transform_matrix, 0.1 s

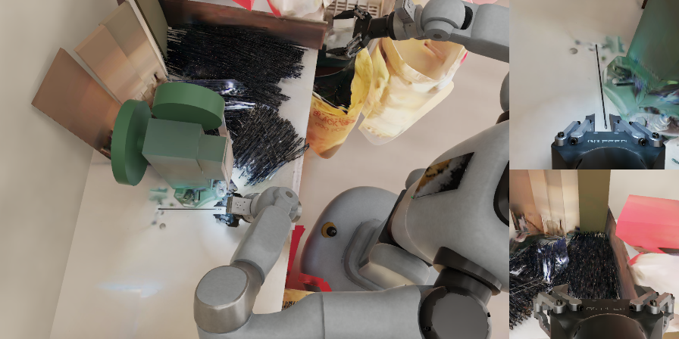R 431 -349 217, 80 21 -56, 27 -96 1, 102. L 484 196 17, 55 18 -82, 41 -91 7, 23. Camera 287 314 1270, 12 -22 -97, -87 -49 0
right matrix: 0.541 0.265 0.798 0.431 0.157 -0.964 0.214 -0.349 0.826 0.010 -0.564 0.217; gripper: 0.102
left matrix: 0.730 0.408 0.548 0.484 0.372 -0.910 0.182 0.196 0.573 0.071 -0.817 0.017; gripper: 0.023

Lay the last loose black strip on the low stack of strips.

left matrix: 0.731 0.406 0.548 0.483 0.371 -0.911 0.180 0.195 0.572 0.072 -0.817 0.014; gripper: 0.024
